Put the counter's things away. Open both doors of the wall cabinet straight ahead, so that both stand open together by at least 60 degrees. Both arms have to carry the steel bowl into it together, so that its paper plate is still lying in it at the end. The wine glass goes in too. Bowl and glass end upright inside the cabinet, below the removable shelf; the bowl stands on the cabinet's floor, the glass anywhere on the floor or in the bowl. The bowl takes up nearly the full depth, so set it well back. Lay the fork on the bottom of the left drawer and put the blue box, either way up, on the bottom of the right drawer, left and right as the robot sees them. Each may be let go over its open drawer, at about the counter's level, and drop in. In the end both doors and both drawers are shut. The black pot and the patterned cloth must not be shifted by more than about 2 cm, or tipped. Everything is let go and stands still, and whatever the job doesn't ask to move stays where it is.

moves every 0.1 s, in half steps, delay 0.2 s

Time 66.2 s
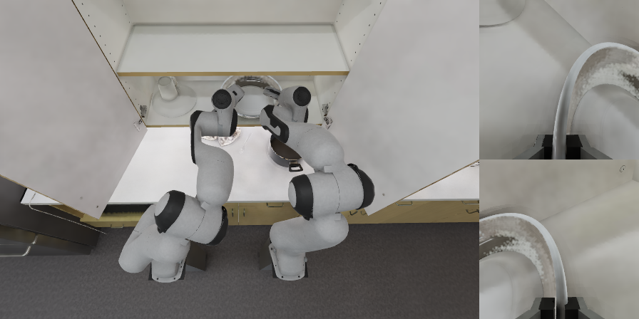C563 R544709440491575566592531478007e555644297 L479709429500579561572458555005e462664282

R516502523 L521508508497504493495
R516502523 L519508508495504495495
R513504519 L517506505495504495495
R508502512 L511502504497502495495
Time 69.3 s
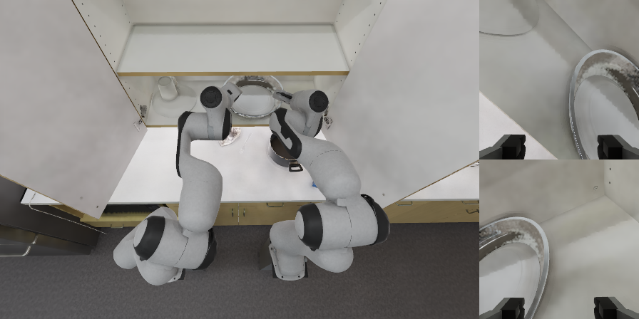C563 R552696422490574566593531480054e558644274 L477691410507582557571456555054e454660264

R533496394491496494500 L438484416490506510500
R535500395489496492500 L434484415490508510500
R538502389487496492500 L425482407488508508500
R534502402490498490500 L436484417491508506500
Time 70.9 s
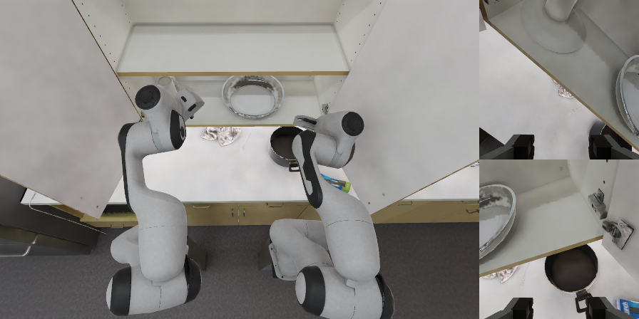C563 R570691382493583555596521480029e556658237 L443674377511590543575464556030e444664240

R529510406488508488500 L445494409498510500500
R530512404488508488500 L446496407498510498500
R533512398486510487500 L439494400496510497500
R529512410488510490500 L451498410496510497500
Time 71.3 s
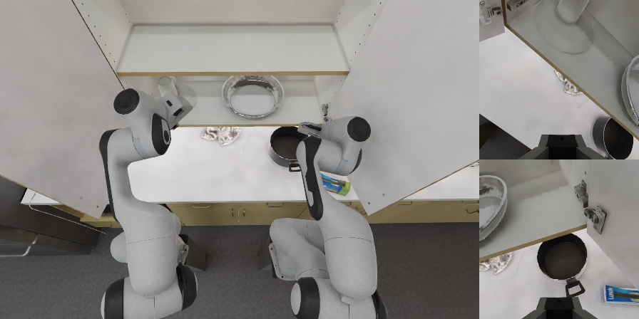C563 R574690373497586551596517478000e553663230 L434671369513590542575464556000e442666235

R529512408488510490500 L450498408498510498500
R530512404486510489500 L450500406499512496500
R533512398484512489500 L445498401501512496500
R529512410488512490500 L455502411501512496500
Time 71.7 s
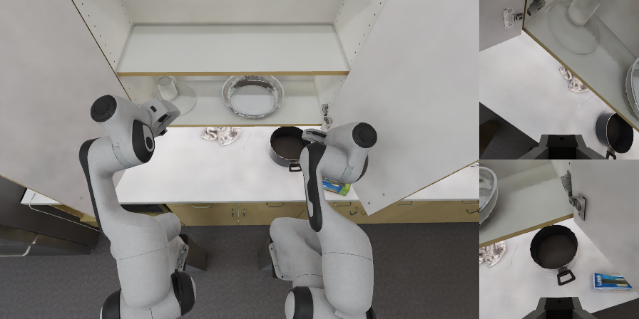C563 R576690365499588548596515475000e551668225 L427668361515590541574463555000e441669231

R529510408487512492500 L456504409501510494500
R529510406485512491500 L454504406501510494500
R531510398483514493500 L449504399503510494500
R526508411487512494500 L459506411503510496500
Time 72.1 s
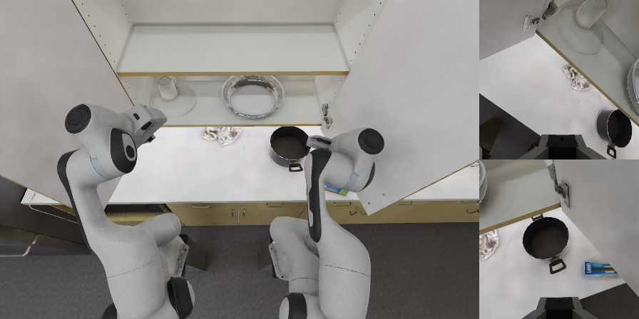C563 R580689354502590543595512471000e547674221 L418664350517589542574460555000e440673226

R527502409487514494500 L460508409503510494500
R529500406485514495500 L458508407503510494500e473550448
R531498398483516495500 L453508402503510492500
R528500414487514496500 L464510416503512494500
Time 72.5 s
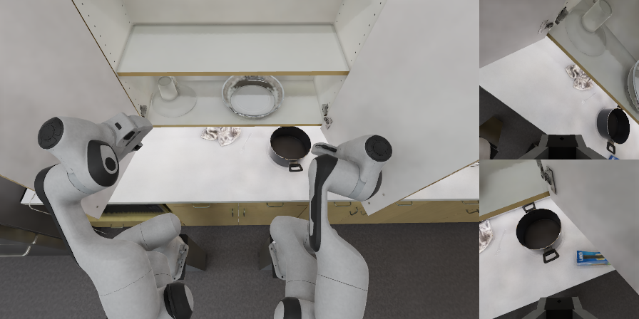C563 R583689345503592539594511468000e544679217 L410661340519588544572457554000e439676222

R527498409486514498500 L465510414505512493500
R528498403486516499500 L463510412505512493500
R529498396484516501500 L458508407507512493500
R531494388485516503500 L453508402508510491500
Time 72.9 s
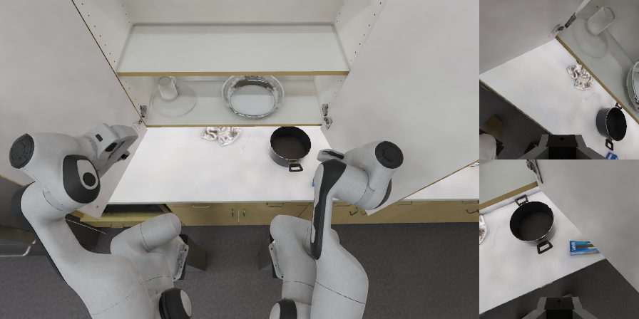C563 R586687335503594534593510464000e541683216 L403659331521586546571454554000e437680218

R532492382485516505500 L451506400510510492500
R528492389487516506500 L456506407510510492500
R531492388488514510500 L454508408510512492500
R531490388490514512500 L452508408510512490500
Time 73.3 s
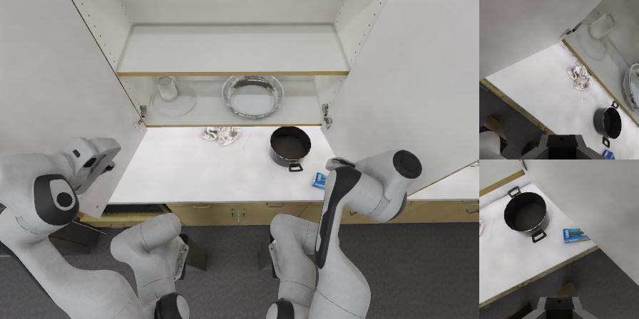C563 R590685323499596530590513459000e539686214 L395658320524583551568448552000e436685215

R529492394490512512500e472520497 L454510416510512490500
R533490396492510519500e480512498 L448512417510512488500
R535490395494510523500 L444514419510514488500
R534492404494508523500 L448516426510514488500
